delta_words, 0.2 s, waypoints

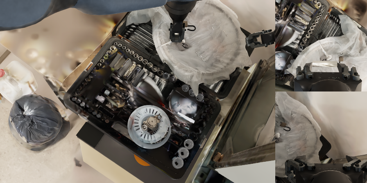R 456 639 417, 24 84 49, 92 -36 17, 103. L 215 689 443, 24 95 20, 3 -21 98, 66. Camera 870, 14 93 34, 99 -15 0

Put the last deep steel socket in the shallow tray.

R right 1 tipaway 0 L left 32 down 26 near 22 tipnear 1 cw 7 tipleft 5 close 20
